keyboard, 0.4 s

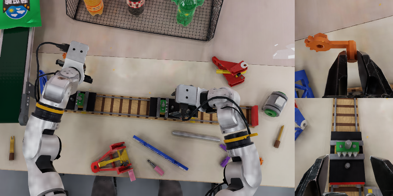R 79 765 188, -70 71 7, 9 0 100, 54. L -211 761 314, -3 79 62, 95 21 -23, 12. Camera 850, 0 97 26, 100 0 0

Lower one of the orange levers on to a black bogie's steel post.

L> a27 r89 w33 i14 e3 j7 x12
